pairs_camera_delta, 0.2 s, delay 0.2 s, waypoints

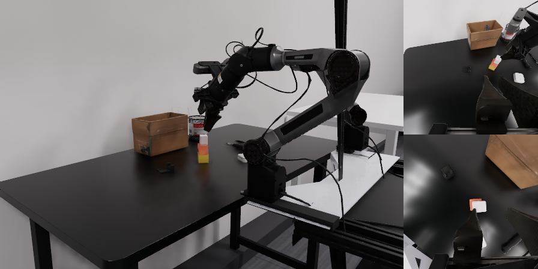R 19 -30 1270, -36 91 21, -3 -24 97, 61. L 11 -76 1058, -43 50 76, 83 -13 55, 24. Camera 392, 1 -97 -24

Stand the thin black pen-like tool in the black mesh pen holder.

R: position x=+9 y=-14 z=+35 rotation rx=-1.1 ry=+5.5 rz=-0.1 grip=+1 | L: position x=+0 y=+0 z=+0 rotation rx=-0.2 ry=+0.0 rz=-0.2 grip=+1
